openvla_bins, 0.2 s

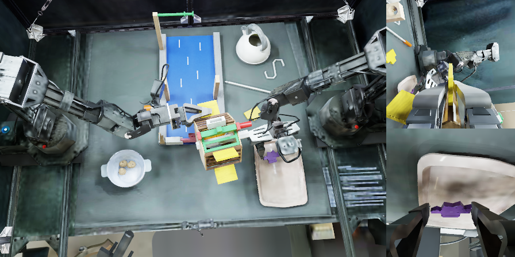R 248 81 950, 11 77 63, 97 -22 10, 53. L 41 -44 817, 97 -24 7, 3 -19 -98, 6. Camera 970, -1 -32 -95

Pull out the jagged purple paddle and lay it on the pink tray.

128 131 137 128 128 127 157 128 128 128 128 128 128 0
